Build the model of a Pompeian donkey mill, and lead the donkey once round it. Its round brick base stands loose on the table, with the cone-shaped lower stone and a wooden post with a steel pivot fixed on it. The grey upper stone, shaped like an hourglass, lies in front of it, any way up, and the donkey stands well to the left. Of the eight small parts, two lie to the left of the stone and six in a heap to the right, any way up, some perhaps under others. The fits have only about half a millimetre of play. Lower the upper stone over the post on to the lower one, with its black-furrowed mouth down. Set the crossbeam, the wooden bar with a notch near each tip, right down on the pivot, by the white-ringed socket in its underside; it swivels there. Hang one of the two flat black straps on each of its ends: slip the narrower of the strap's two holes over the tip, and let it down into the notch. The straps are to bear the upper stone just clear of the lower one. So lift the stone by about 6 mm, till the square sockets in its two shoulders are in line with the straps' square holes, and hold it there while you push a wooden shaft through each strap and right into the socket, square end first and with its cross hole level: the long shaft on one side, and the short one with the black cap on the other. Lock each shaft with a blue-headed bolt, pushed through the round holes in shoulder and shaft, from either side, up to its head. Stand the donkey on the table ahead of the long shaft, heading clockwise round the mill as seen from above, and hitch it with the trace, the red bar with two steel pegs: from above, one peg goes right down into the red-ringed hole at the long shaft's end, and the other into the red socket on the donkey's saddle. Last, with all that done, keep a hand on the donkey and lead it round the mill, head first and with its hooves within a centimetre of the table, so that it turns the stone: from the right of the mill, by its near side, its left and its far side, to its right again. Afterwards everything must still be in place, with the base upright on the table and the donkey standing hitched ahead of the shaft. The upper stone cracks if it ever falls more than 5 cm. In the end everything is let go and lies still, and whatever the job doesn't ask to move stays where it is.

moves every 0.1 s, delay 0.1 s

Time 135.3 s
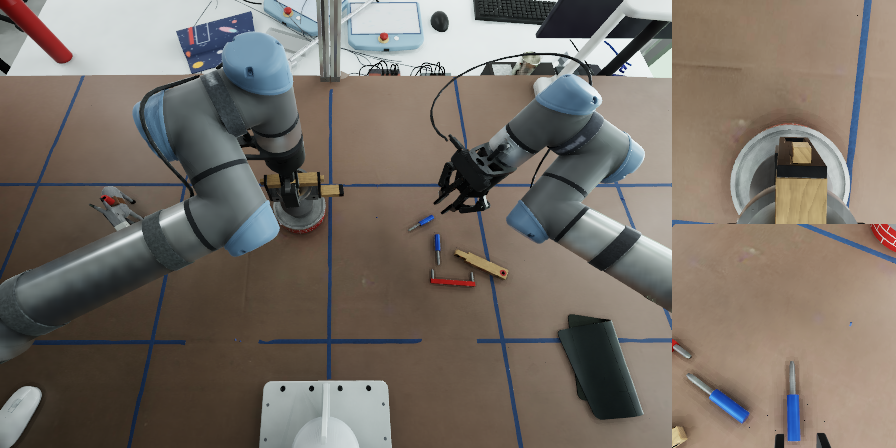C570 R566659321463590479450500587026 L479642325501600500490500600081

R505501501
R504500501
R502500501
hold
hold
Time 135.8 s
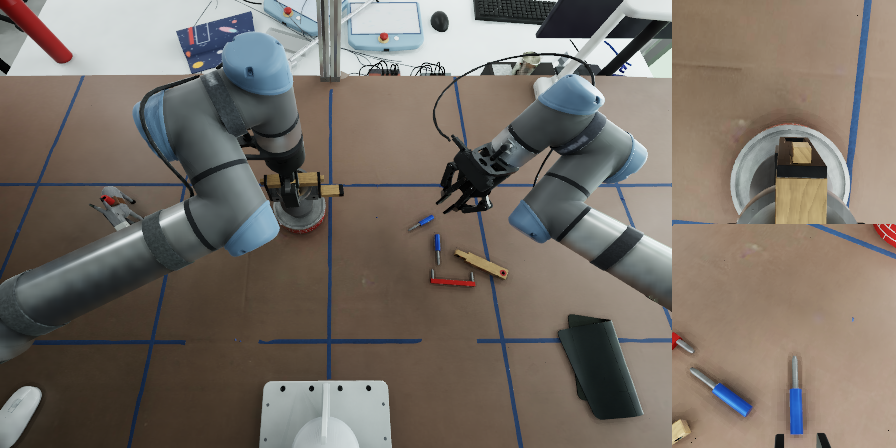C570 R567659322463590479450500587026 L479642325501600500490500600081

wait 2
R494506497
R488512493
R483521491501499500500
R479529488
R483532491
R487533493
